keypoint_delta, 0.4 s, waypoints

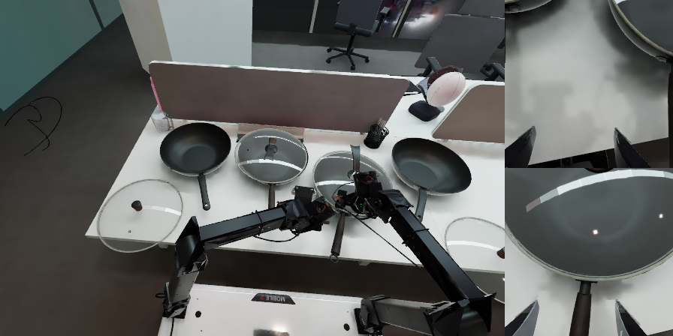R 361 699 412, 13 85 50, 95 3 -30, 60. L 179 711 368, 22 82 53, 97 -11 -23, 62. Camera 874, 2 78 63, 100 -2 0

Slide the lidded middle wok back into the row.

R467525451503525463504519439 L398490551480515497467512473
